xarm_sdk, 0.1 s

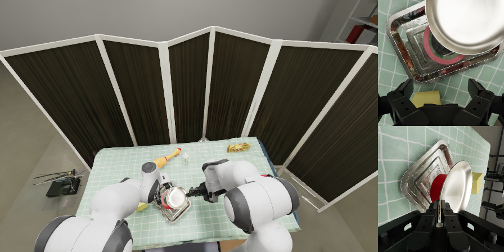R 381 -27 99, -2 79 -62, -8 61 79, 4. L 377 165 120, 0 2 -100, -94 -34 0, 85. Camera -58 -17 1161, 70 -2 -71, -4 -100 0
right.set_servo_cartesian([381.3, -26.8, 98.8, 128.1, 2.9, -176.0])
right.set_gripper_position(41)
left.set_servo_cartesian([377.1, 164.9, 120.4, -179.7, 0.8, -69.9])
left.set_gripper_position(847)

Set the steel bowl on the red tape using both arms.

right.set_servo_cartesian([396.1, 1.1, 98.2, 127.6, 4.0, -176.6])
right.set_gripper_position(0)
left.set_servo_cartesian([374.2, 201.4, 130.7, -180.1, -0.1, -68.3])
left.set_gripper_position(846)
